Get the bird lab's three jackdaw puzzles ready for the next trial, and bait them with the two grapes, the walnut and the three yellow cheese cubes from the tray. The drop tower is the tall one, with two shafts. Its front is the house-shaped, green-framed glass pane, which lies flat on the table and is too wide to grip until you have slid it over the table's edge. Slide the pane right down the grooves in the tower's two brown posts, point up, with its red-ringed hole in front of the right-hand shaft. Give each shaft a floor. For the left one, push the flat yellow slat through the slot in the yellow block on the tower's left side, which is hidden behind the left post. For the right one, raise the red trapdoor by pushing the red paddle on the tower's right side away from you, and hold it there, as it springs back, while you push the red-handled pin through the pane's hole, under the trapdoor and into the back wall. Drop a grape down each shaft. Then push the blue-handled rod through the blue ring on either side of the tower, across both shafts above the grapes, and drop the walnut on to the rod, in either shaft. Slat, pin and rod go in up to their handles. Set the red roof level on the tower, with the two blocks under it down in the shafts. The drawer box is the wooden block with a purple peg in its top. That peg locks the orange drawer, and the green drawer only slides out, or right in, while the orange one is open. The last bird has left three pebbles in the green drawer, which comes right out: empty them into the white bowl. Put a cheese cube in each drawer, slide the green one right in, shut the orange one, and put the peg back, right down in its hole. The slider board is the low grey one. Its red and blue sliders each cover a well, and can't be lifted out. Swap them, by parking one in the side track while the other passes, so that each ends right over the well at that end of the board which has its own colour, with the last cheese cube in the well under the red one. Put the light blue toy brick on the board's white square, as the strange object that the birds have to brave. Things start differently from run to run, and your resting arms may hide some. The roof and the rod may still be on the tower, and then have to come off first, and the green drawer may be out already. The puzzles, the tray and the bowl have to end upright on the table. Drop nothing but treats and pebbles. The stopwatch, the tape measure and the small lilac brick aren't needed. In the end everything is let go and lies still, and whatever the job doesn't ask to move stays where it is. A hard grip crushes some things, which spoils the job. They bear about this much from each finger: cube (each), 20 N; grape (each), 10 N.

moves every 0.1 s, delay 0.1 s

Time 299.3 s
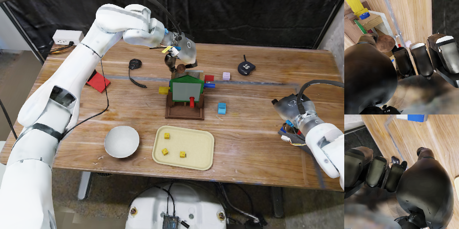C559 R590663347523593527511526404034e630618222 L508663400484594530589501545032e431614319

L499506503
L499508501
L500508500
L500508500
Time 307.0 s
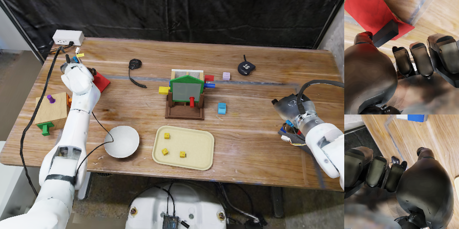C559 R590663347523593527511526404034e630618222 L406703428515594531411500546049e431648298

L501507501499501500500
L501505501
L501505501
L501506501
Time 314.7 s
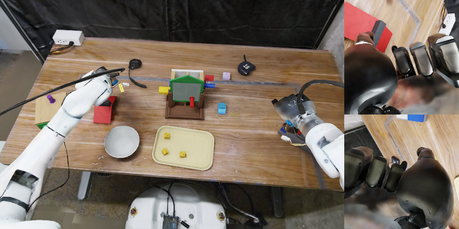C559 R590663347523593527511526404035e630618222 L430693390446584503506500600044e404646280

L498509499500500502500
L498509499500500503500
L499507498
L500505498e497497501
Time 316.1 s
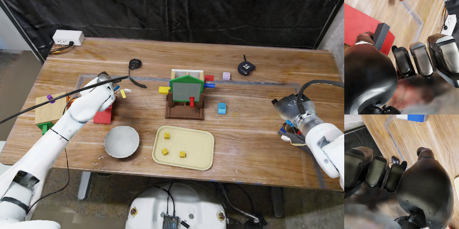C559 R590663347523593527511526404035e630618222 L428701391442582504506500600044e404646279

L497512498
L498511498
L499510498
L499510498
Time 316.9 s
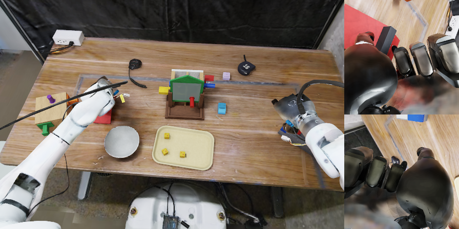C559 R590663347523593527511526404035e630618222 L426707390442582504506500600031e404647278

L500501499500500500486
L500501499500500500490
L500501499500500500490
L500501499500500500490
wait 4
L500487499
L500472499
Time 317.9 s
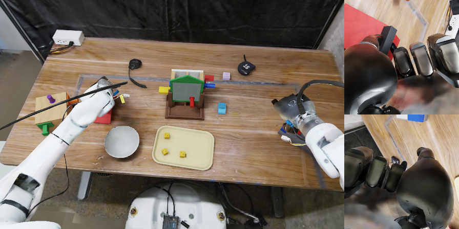C559 R590663347523593527511526404035e630618222 L426707390443582504507500600014e404647278

L507458505501504500490
L515450510502508500490
L525448512502513500490
L532448512502517500490
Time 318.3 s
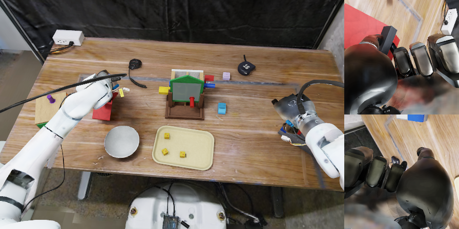C559 R590663347523593527511526404035e630618222 L431694389443582506515503599014e402643280

L534448513503518500490
L534447513503517500490
L534448513503517500490
L535448513503518500490
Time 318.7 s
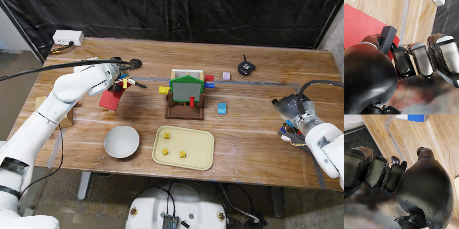C559 R590663347523593527511526404035e630618222 L445677391447583520539502592014e401636287

L537450512502519500490
L537450513502518500490e503471528
L534457513502517500490e504471526
L531463512503517501490
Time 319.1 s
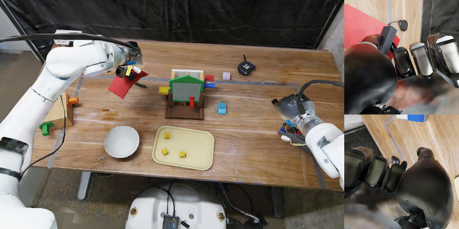C559 R590663347523593527511526404035e630618222 L460660394455583534562501579014e403628296

L530472510502516501490
L532477509501515500490
L532481509501515499490
L532483509501516499490
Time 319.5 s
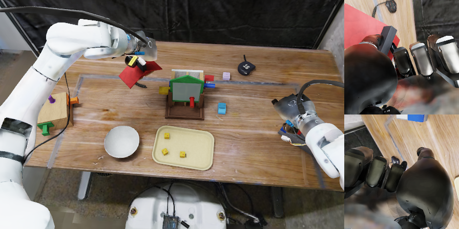C559 R590663347523593527511526404035e630618222 L473651396464582544578501562014e407621304

L532487509501516500490
L533490509501516500490
L534493509501516500490
L534495508500516500490
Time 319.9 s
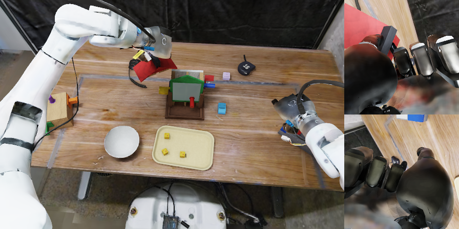C559 R590663347523593527511526404035e630618222 L486648398475582552591500543014e414615311

L535496508500517500490
L535496508500517499490e518474516
L535497507500517499490e516470515
L531497508501516501490
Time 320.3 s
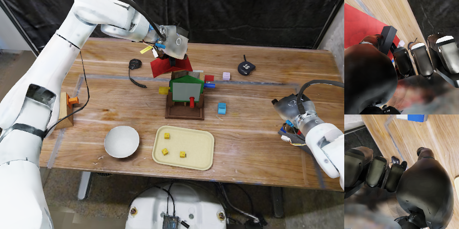C559 R590663347523593527511526404035e630618222 L501649400490582556598499519014e423609317

L520497503500509501490
L518498503500508500490
L518501505501510500490e510478506
L521501504501509500490e511476506
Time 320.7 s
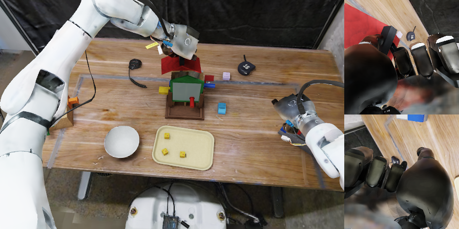C559 R590663347523593527511526404035e630618222 L510650402499582557600500503014e429601321

L510499505501505501490
L502503504
L501506503501501500490
L503507501
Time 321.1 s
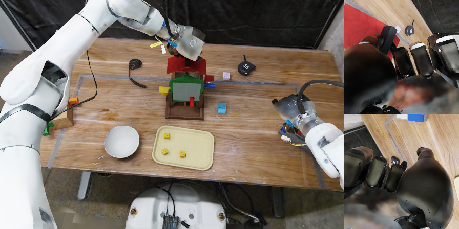C559 R590663347523593527511526404035e630618222 L514652402502582557600500497014e431597322

L502507500
L502505501e500496500
L502505501e500494500
L500504502501501501490
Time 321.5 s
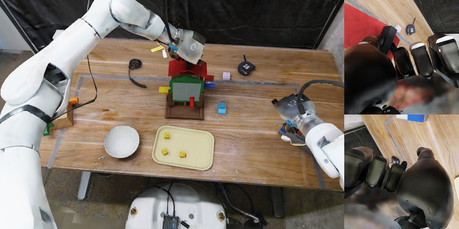C559 R590663347523593527511526404035e630618222 L515655402503582557600499496014e431598322

L500502502
L501499502
L502496502
L502496501
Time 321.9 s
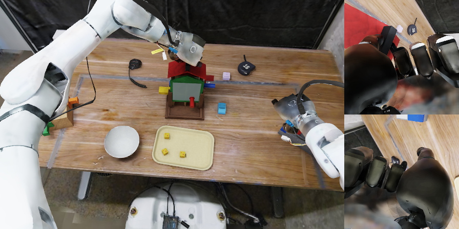C559 R590663347523593527511526404035e630618222 L514657402502582557600500495014e431597322

L501496501
L501496501
L501496501
L501497501
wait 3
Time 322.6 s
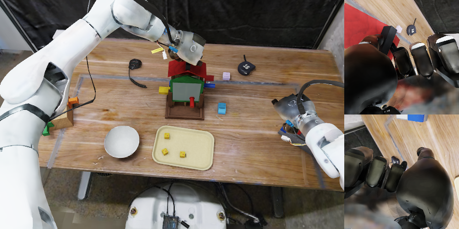C559 R590663347523593527511526404035e630618222 L515657403503582557600500495014e431597322

hold
L501501497
L501503495
L500506493500500499490
L499507493
L498507496
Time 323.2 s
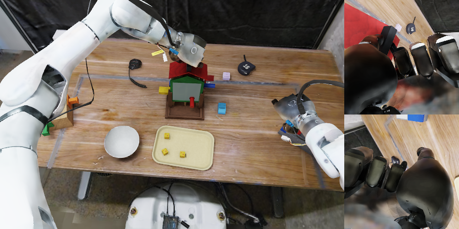C559 R590663347523593527511526404035e630618222 L515657401504582558600499495014e429598322

L499505499
L499506500
L499508500
L498508499
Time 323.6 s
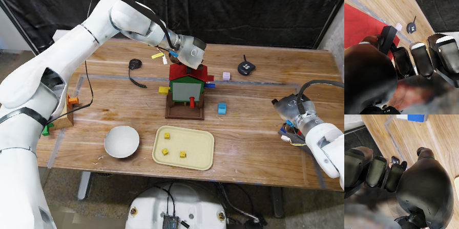C559 R590663347523593527511526404035e630618222 L515658400504582558600499495014e428599321

L498508499
L498509500
L498508500
L498507499
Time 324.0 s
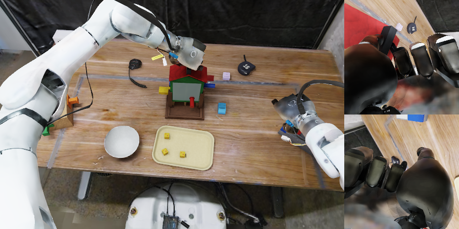C559 R590663347523593527511526404035e630618222 L515660401504581558600499495014e428600321

L499506498
L499505498
L499505498
L499505498
L499505498
L500504498
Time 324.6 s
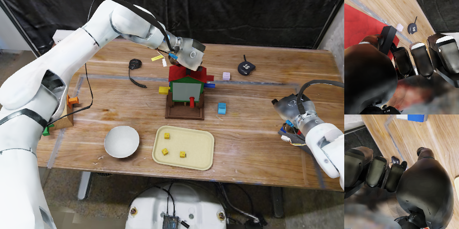C559 R590663347523593527511526404035e630618222 L515661400504581558600499495014e428601321

L500502499
hold
hold
L500499500500500500533
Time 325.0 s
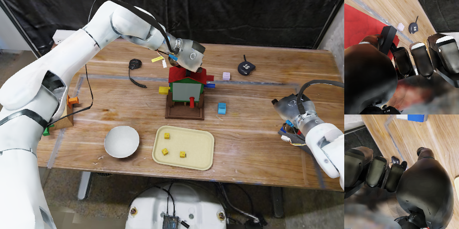C559 R590663347523593527511526404035e630618222 L515662400504582557600499495014e428601321

L500499500500500500533
L500499501500500500521
hold
hold
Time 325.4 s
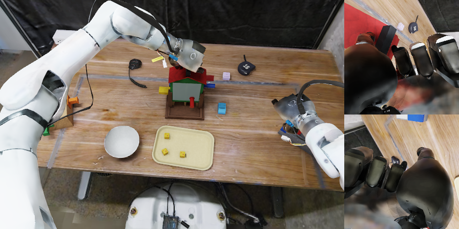C559 R590663347523593527511526404035e630618222 L515662400504582557600499495041e428601321

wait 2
L499486496
L499472491
L488470492500496496500
L476478493498491492500
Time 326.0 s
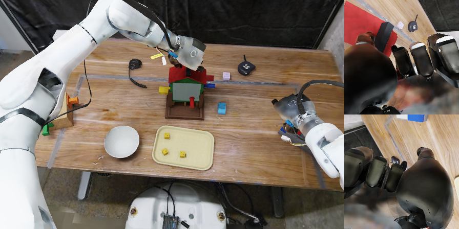C559 R590663347523593527511526404035e630618222 L515656397504582556600498496042e426600320

L464497495496488491500
L464507496496487490500
L464511495496487489500
L464511495496487489500
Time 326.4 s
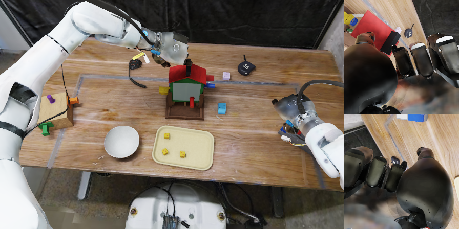C559 R590663347523593527511526404035e630618222 L502653396506585553598485513042e412605313

L464511495496486490500
L464511495495486490500
L463512494495487489500
L462512495496487490500
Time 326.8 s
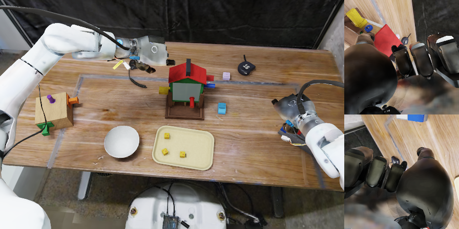C559 R590663347523593527511526404035e630618222 L488656395510587548590471532042e399611302

L463512494495486490500
L465511493495487489500
L463511494496487490500
L463512494495487490500e485507469
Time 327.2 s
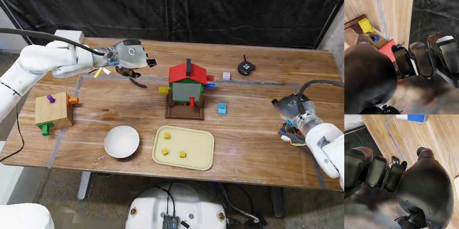C559 R590663347523593527511526404035e630618222 L473659394515588545577461551042e390613289

L464512494495487490500e488507470
L464512494495486489500
L462512494495486490500
L463512493495487491500
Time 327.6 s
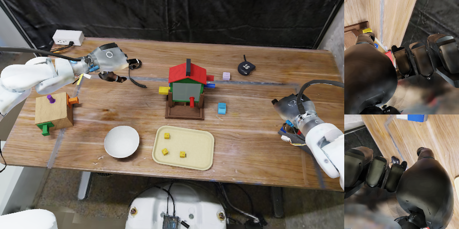C559 R590663347523593527511526404035e630618222 L459662393521589542559455567042e384614278

L464512493495487490500
L464512493495487490500e494500477
L464514493495487491500e496501478
L462513494495486490500
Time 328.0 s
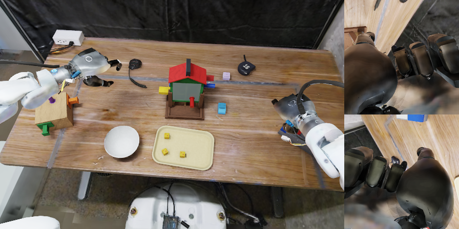C559 R590663347523593527511526404035e630618222 L445665391527588540539453579042e380611269

L461513494495486490496
L461514493495487491500
L462514493494487491500e498496486
L462513494494486491500e499501485
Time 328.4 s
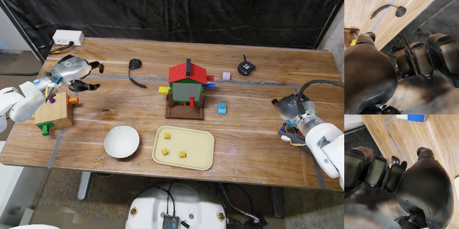C559 R590663347523593527511526404035e630618222 L431668390533586539515454588040e379608263

L462513494495486490500
L463513493495487490500
L462513493494487491500
L462512493495487491500
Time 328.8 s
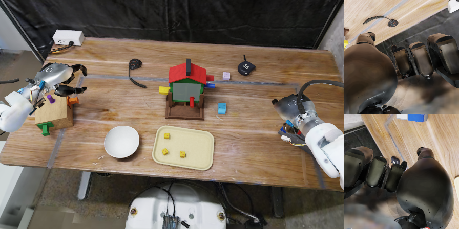C559 R590663347523593527511526404035e630618222 L416671389539583539492461592040e378608258

L462512493495487490500
L462512494495486490500e501516484
L463511494495487491500e502523481
L463508494496486489500
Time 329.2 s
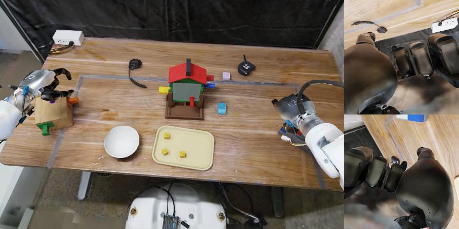C559 R590663347523593527511526404035e630618222 L402676388543581541470471591040e378611254

L462505496496486489500
L463508495495486490500e505524485
L463509495495486490500e506528485
L464504497497486488500
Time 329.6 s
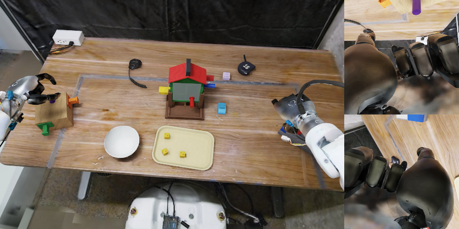C559 R590663347523593527511526404035e630618222 L387680386546578543449484585040e379619248

L477497501499492494500
L480501500498493495500
L480503498497492494500e504513497
L477504497497492494500e505514496
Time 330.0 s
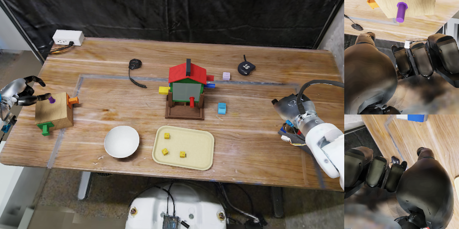C559 R590663347523593527511526404035e630618222 L378681386549574546437493578040e380623246

L485500500500495495500
L492501503500497498500
L497507503500498499500
L499510502499498499500
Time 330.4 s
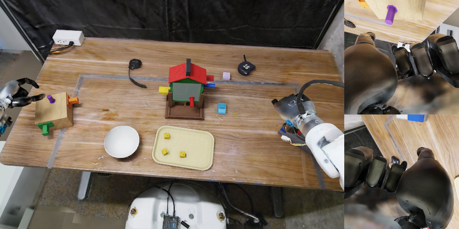C559 R590663347523593527511526404035e630618222 L373682386549573548432498573040e381627245

L499510501
L499508502500499499500
L498508502500499498500
L498508502
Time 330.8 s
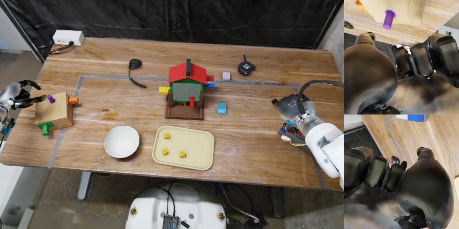C559 R590663347523593527511526404035e630618222 L372686387549572548431499572040e382629247

L499505501
L500503500
hold
hold
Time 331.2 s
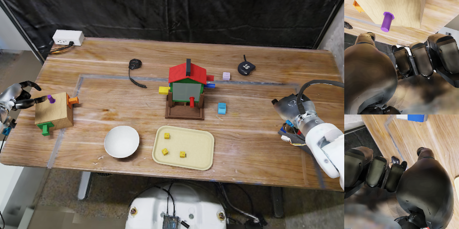C559 R590663347523593527511526404035e630618222 L372688387550572548431500572040e383630248

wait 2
L503509502500499500500
L504516504
L504517503
L503512503
L503509504
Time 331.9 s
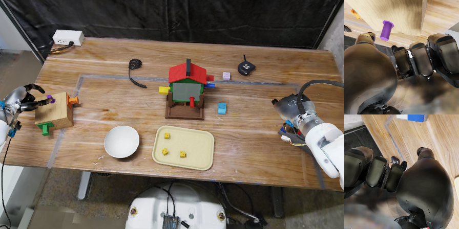C559 R590663347523593527511526404035e630618222 L373693388549572548430500571040e384633249

L502508503
L502507502
L502506502
L501504502
